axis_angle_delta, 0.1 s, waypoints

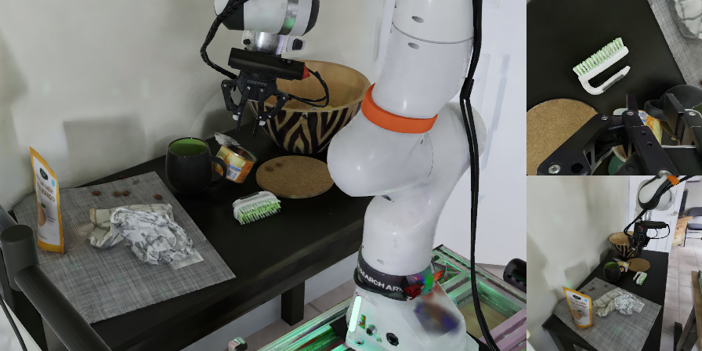R 453 -42 194, 2 23 -97, 65 73 19, 32. Camera -604 737 865, 68 -53 -51, -61 -79 0

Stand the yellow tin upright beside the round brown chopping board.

position: 2.4 -3.1 -2.2; rotation: 0.54 -0.15 -0.82 8.8; gripper: 3.2
